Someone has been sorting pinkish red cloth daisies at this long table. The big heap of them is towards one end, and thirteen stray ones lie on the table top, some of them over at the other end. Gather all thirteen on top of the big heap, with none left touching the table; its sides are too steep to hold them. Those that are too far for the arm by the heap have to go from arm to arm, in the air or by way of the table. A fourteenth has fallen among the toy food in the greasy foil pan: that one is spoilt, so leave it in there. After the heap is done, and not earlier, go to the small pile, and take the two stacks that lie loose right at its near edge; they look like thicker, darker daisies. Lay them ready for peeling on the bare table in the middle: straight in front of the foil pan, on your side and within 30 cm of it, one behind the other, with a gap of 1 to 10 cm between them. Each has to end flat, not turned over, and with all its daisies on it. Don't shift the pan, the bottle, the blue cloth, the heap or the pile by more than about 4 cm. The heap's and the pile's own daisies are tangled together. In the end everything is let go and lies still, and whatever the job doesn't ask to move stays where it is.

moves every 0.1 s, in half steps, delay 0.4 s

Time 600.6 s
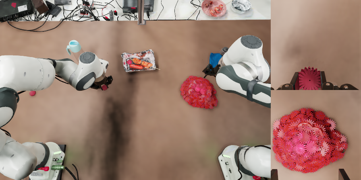C569 R601723342500600500578500438088e629600240 L450757351503600500593497538033e393611287

L652536522501506508490
L626548522501502508490
L604556523501500508490
L572560523501498508490
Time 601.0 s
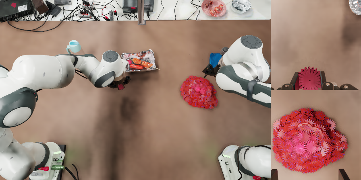C569 R601723342500600500578500438088e629600240 L479757351503600499596497529033e405619292

L549562522503496508490
L527554519503496510490
L514548516503496510490
L506536515505496509490
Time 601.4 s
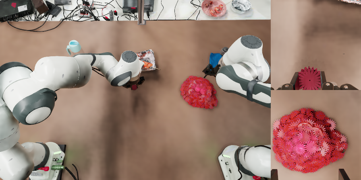C569 R601723342500600500578500438088e629600240 L495761352504600498596497526033e413627295

L502530514505496509490
L500522512505496509490
L497518510505496507490
L495516511505496507490
